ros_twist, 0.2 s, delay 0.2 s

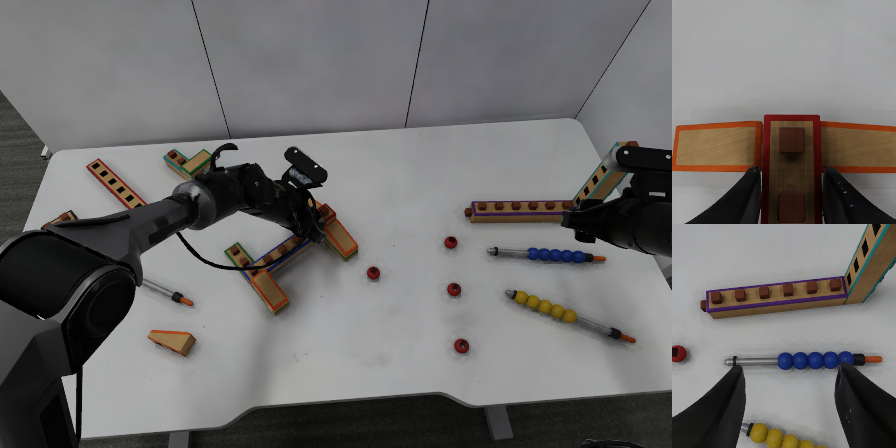R 307 -359 208, 64 -9 -77, -15 -99 -1, 46. L 419 36 73, 31 -42 -85, -80 -61 0, 30. Camera -3 8 704, 54 -2 -84, -5 -100 -1

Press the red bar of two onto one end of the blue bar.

right_twist: {linear: {x: 0.000, y: 0.000, z: 0.000}, angular: {x: 0.00, y: 0.00, z: 0.00}}
right_gripper: {position: 0.046}
left_twist: {linear: {x: -0.001, y: -0.001, z: -0.010}, angular: {x: 0.00, y: 0.00, z: 0.00}}
left_gripper: {position: 0.000}
